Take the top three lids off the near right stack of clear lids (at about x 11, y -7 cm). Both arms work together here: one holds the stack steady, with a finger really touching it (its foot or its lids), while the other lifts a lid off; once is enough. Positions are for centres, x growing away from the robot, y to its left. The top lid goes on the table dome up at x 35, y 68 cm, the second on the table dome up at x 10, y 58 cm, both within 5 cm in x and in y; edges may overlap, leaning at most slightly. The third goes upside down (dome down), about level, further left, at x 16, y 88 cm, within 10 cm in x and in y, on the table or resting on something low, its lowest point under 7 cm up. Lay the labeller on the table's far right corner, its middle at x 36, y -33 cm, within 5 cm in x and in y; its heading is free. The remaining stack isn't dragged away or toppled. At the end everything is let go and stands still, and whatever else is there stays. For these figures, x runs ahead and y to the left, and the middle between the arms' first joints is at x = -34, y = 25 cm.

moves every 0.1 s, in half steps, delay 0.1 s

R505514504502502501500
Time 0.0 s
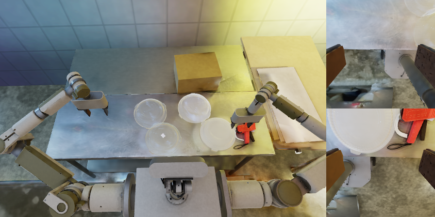C560 R604764372501600502600499503084 L409731376501600503600499504084

R523550513506510502500 L503502497
R546592519509518504500 L503502497
R572624514511524504500
R594638501513524501500
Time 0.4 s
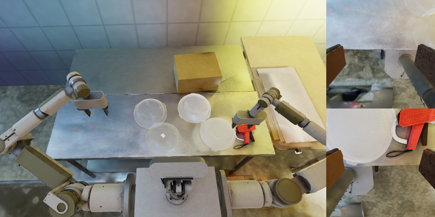C560 R612780376498599511600503492084 L409731376501600503600499504084

R608636483510522496500
R605620469509518493500
R588592464507512492500
R558556469504506495500
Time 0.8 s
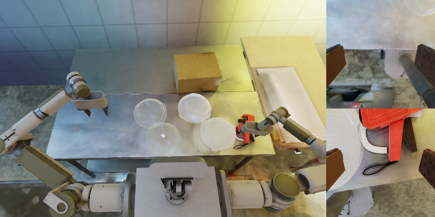C560 R632804373503598520598501479084 L409731376501600503600499504084

R524524484
R505506493
hold
hold
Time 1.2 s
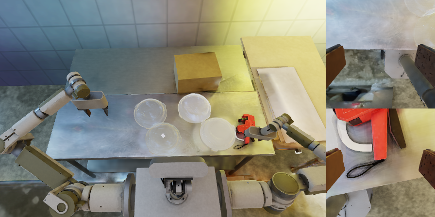C560 R635807371504598521597501478084 L409731376501600503600499504084

hold
hold
R501514503498498499460
R500524504498498499460
R500528504499498497473
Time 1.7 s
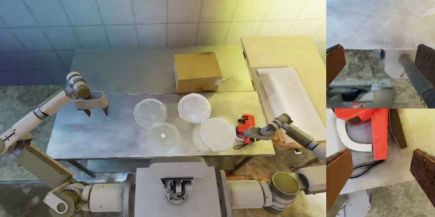C560 R635808371504598520598500478056 L409731376501600503600499504084

R499518502500498500488
R497518501500498500495
R501524503
R501530503498498499500
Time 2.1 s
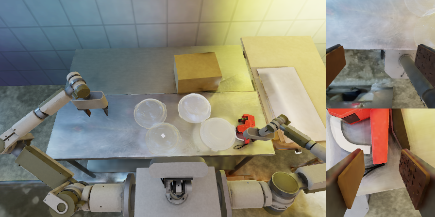C560 R636813372504598520598500480038 L409731376501600503600499504084

R500518500
R499518502
R500524504
R500530504
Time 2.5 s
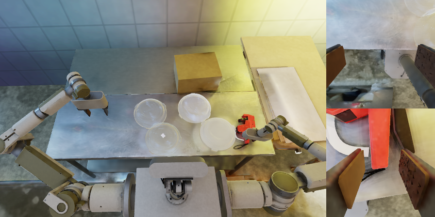C560 R636818373504598520598500480038 L409731376501600503600499504084

R500530504
R500528504
R499518502
R499516502
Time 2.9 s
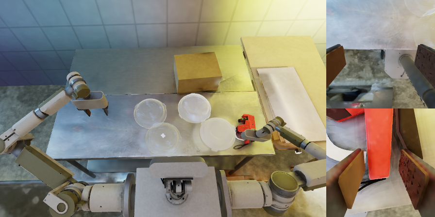C560 R636823374504598519598499481038 L409731376501600503600499504084

R501518503
R499514502
R499510502
R500504500500500500462
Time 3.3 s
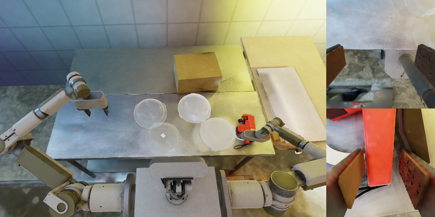C560 R636826374504598519598499481037 L409731376501600503600499504084

R498502499500500500462
R500500500500500500475
R500500500500500500475
R500500500500500500475
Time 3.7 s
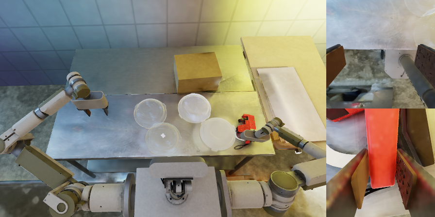C560 R636826374504598519598500480026 L409731376501600503600499504084

R500496500
R502492501
R506484502
R508476501
R514460503
R517448505
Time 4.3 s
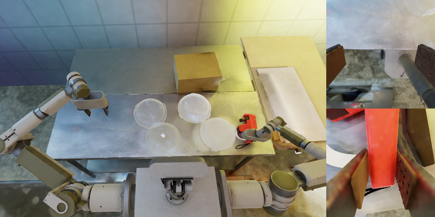C560 R638821374504598519598499480026 L409731376501600503600499504084

R511468504
R503490503
hold
hold
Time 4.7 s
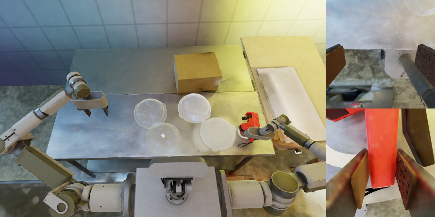C560 R639817374504598519598499480026 L409731376501600503600499504084

hold
R504502512
R510508545503498499490
R520514585
R522516617504498500490
R522514638506498500490
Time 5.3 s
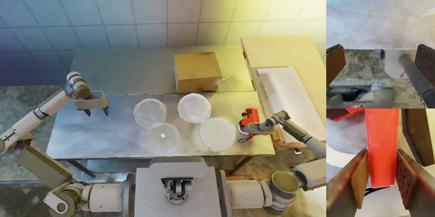C560 R644820390505598521598499481026 L409731376501600503600499504084

R517510645508498501490
R511504640509498499490
R507500621507498499490
R503496596506498500490
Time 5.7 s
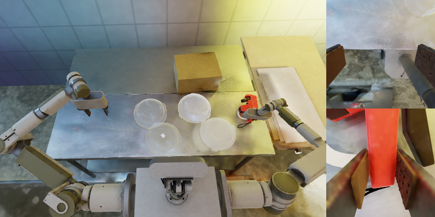C560 R647821415505596526598500483026 L409731376501600503600499504084

R500496558
R497498523
R498500506
hold
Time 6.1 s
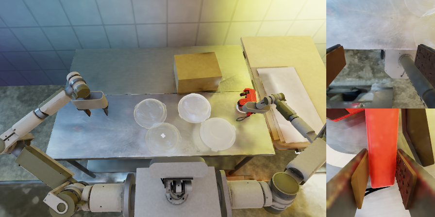C560 R648821426505596528599500483026 L409731376501600503600499504084

hold
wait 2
R500512500496500500490 L500500500500500500460
R501524498491500501490 L500500500500500500460
R498524499491500501490 L500500500500500500460
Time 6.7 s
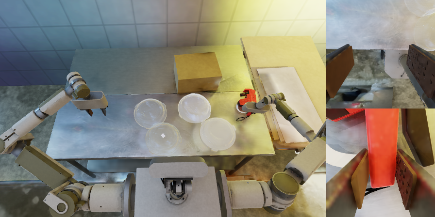C560 R648823425504597525599500483026 L409731376501600503600499504049

R498518499491500501490 L500500500500500500475
R498512499493498501490 L500500500500500500490
R497508501
R499504502497500501514
